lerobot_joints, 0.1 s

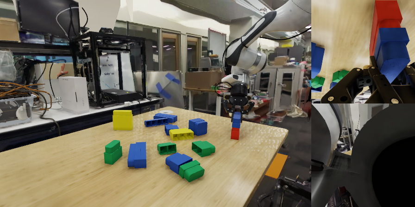R joints -55 62 29 -81 -7 103 -147, 503 -240 72, -30 54 -78, -89 -46 2, 31. Camera 106 499 316, 79 -58 -21, -59 -81 -1
{"j1.pos": -54.9, "j2.pos": 61.6, "j3.pos": 29.1, "j4.pos": -81.0, "j5.pos": -7.1, "j6.pos": 103.5, "j7.pos": -146.8, "grip.pos": 36}

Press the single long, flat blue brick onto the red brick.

{"j1.pos": -54.9, "j2.pos": 61.8, "j3.pos": 29.1, "j4.pos": -80.9, "j5.pos": -7.2, "j6.pos": 104.0, "j7.pos": -146.8, "grip.pos": 0}
